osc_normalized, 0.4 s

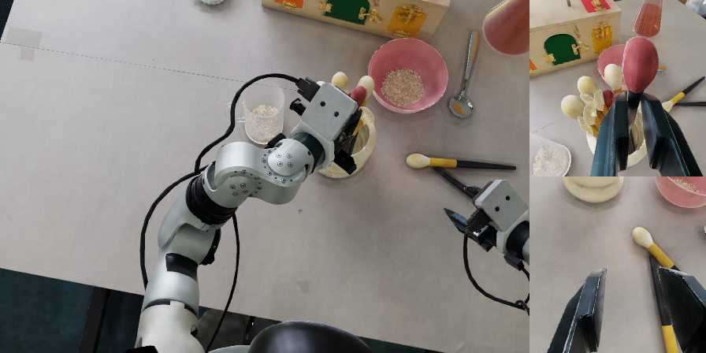R 330 -188 99, 45 61 -65, 84 -53 9, 39. L 386 7 207, 79 -43 -44, -45 -89 8, 10. Camera 91 54 908, 24 6 -97, 25 -97 0

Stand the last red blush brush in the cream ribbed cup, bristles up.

[0.102, -0.091, -0.082, -0.256, 0.116, 0.066, 0.06, 0.000, 0.003, 0.000, 0.000, 0.000, 0.000, 1.00]
